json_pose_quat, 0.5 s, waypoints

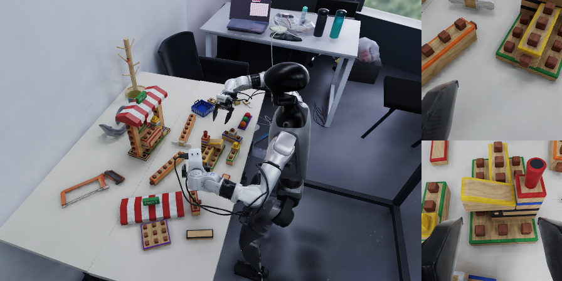R 285 -96 130, 7 84 -54, 99 -12 -6, 49. L 303 170 116, 34 -79 -51, -92 -39 -1, 71. Camera 13 864 972, 23 -68 -70, -95 -31 0
{"right": {"position": [0.285, -0.096, 0.130], "rotation": [0.337, -0.666, -0.572, -0.339], "gripper": 0.049}, "left": {"position": [0.303, 0.170, 0.116], "rotation": [0.270, 0.723, -0.480, 0.417], "gripper": 0.071}}

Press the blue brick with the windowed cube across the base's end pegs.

{"right": {"position": [0.226, -0.135, 0.083], "rotation": [0.234, -0.731, -0.566, -0.302], "gripper": 0.050}, "left": {"gripper": 0.070}}
